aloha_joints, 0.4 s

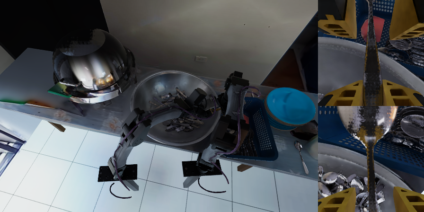R joints -25 89 83 -76 2 56, 268 -362 196, 11 -9 -99, -98 -15 -9, 37. L joints -59 120 98 -16 17 15, 261 -296 182, 13 -80 -59, -99 -15 -2, 14. Camera -185 -3 961, 54 -1 -84, -5 -100 -2
[-1.028, 2.102, 1.715, -0.277, 0.304, 0.258, 0.15, -0.434, 1.554, 1.445, -1.326, 0.037, 0.982, 0.40]

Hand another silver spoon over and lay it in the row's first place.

[-1.026, 2.099, 1.711, -0.278, 0.300, 0.255, 0.00, -0.435, 1.566, 1.450, -1.322, 0.033, 0.975, 0.41]
